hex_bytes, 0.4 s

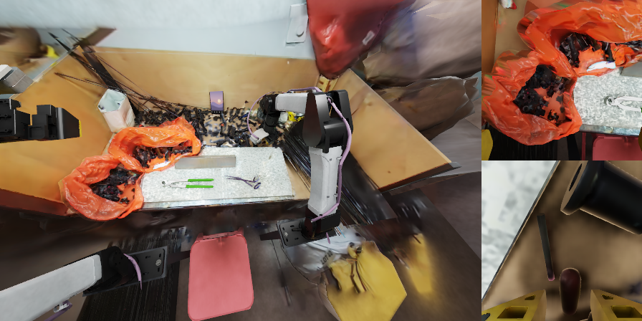R 178 552 476, 5 100 3, -61 1 79, 29. L -391 242 196, -9 89 45, 98 0 19, 94. Camera 550, 7 85 53, 100 -8 0

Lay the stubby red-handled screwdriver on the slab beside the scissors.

7F87FF7F9800800800AF8800800800800800800000
